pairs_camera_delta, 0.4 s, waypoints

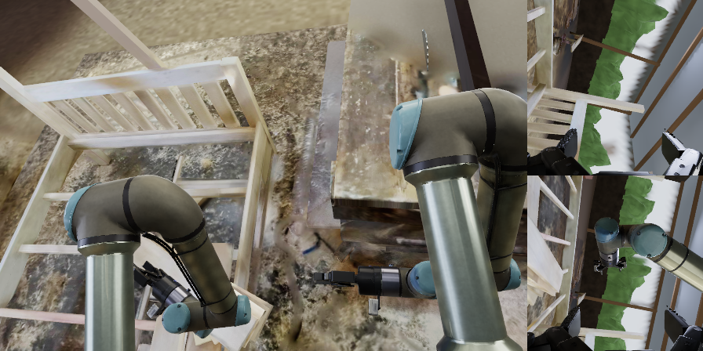R 143 284 974, -97 2 23, -22 -37 -90, 87. L -408 282 1131, -79 -49 36, -26 -26 -93, 87. Camera 861, -23 -55 -80

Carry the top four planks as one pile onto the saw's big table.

R: position x=-51 y=+114 z=+106 rotation rx=-0.8 ry=+5.0 rz=+13.0 | L: position x=-42 y=+90 z=+118 rotation rx=-0.3 ry=+7.8 rz=+19.4
